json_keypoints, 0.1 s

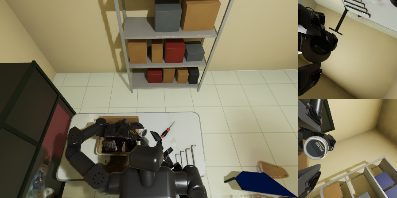R 335 22 333, 78 56 30, 63 -69 -36, 82. L 345 30 318, -14 -99 8, 49 1 87, 68. Camera -112 -24 1392, 57 2 -82, 0 -100 -2
{"right": {"points": [241.9, -45.1, 297.5, 302.8, 57.0, 351.4, 367.4, -13.6, 314.7]}, "left": {"points": [361.3, 148.7, 308.0, 366.5, 30.5, 356.1, 323.3, 30.0, 279.8]}}

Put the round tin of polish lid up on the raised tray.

{"right": {"points": [247.5, -37.0, 292.2, 308.1, 65.3, 345.8, 372.8, -5.2, 309.5]}, "left": {"points": [361.7, 148.6, 308.1, 364.0, 30.4, 351.6, 326.1, 30.0, 284.7]}}
